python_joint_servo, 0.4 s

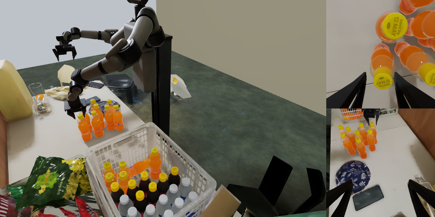R joints 36 78 61 -111 50 13 -90, 421 -353 353, 22 80 -56, 96 -27 0, 89. L joints -64 35 -80 -90 6 29 -55, 488 82 171, -3 -15 -99, -97 23 0, 44. Torso joints 680. Base. Camera 571 1003 772, -47 -68 -56, -82 57 0
right.servo_j([0.633, 1.357, 1.073, -1.942, 0.879, 0.220, -1.578])
right.gripper.move(0.089)
left.servo_j([-1.124, 0.604, -1.399, -1.573, 0.102, 0.502, -0.957])
left.gripper.move(0.044)
torso.move(0.680)
base.move(0.000, 0.000, 0.000)

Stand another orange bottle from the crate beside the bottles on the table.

left.servo_j([-1.224, 0.684, -1.396, -1.659, 0.147, 0.502, -1.018])
left.gripper.move(0.045)
